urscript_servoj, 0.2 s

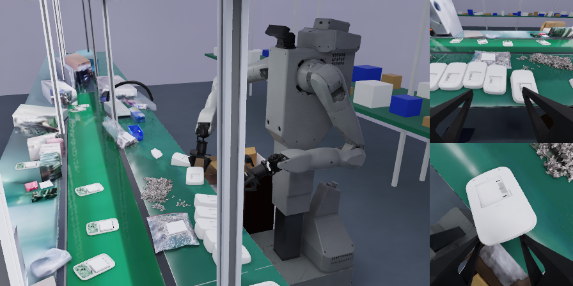R joints -54 -60 92 106 -67 -41 -5, 486 -183 33, 25 31 -92, 75 -66 -2, 69. L joints -30 3 4 -125 4 26 1, 451 256 139, 93 1 -36, 1 -100 -1, 89. Camera 1057 1634 883, -32 -88 -34, -94 34 0
servoj([-0.9430, -1.0400, 1.6112, 1.8480, -1.1685, -0.7071, -0.0852]) # right
rq_move(59) # right
servoj([-0.5313, 0.0507, 0.0678, -2.1846, 0.0671, 0.4572, 0.0118]) # left
rq_move(2) # left

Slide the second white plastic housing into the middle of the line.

servoj([-1.0351, -0.9893, 1.6714, 1.7514, -0.9867, -0.6925, 0.1515]) # right
rq_move(58) # right
servoj([-0.5283, 0.0508, 0.0679, -2.1896, 0.0673, 0.4646, 0.0115]) # left
